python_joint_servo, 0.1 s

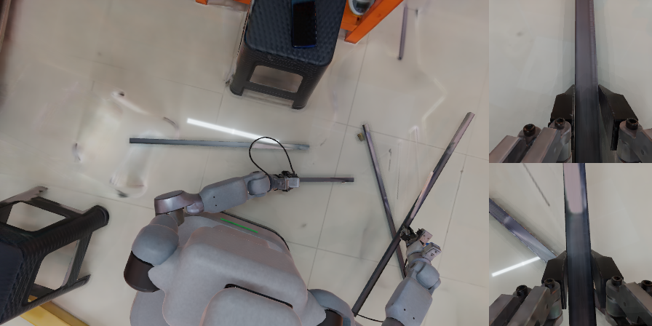R joints -94 35 44 61 47 -21 -24, 269 -709 103, 48 -10 -87, -20 -98 0, 21. L joints 56 -82 28 -69 2 20 15, 294 -200 23, 24 -64 -73, -94 -35 0, 20. Camera 293 111 1443, -1 -4 -100, 35 -94 3
right.servo_j([-1.640, 0.617, 0.762, 1.061, 0.826, -0.370, -0.426])
right.gripper.move(0.021)
left.servo_j([0.983, -1.434, 0.490, -1.198, 0.039, 0.357, 0.264])
left.gripper.move(0.020)

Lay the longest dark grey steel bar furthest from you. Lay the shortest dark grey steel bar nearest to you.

right.gripper.move(0.000)
left.servo_j([0.954, -1.430, 0.536, -1.172, -0.008, 0.342, 0.234])
left.gripper.move(0.000)
